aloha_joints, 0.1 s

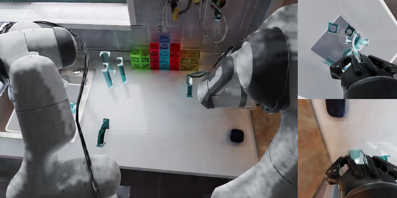R joints 12 11 -9 -153 -1 173 4, 450 -208 245, 14 -1 -99, 1 100 -1, 42. L joints 18 48 17 -119 7 173 70, 466 603 114, 1 28 -96, 76 62 19, 19. Camera -106 -12 1117, 53 11 -84, 10 -99 -6
[0.323, 0.833, 0.298, -2.075, 0.131, 3.017, 1.218, 0.22, 0.209, 0.189, -0.152, -2.676, -0.019, 3.013, 0.070, 0.48]

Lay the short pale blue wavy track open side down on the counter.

[0.311, 0.844, 0.307, -2.073, 0.137, 3.010, 1.225, 0.23, 0.196, 0.193, -0.143, -2.671, -0.020, 3.008, 0.048, 0.03]
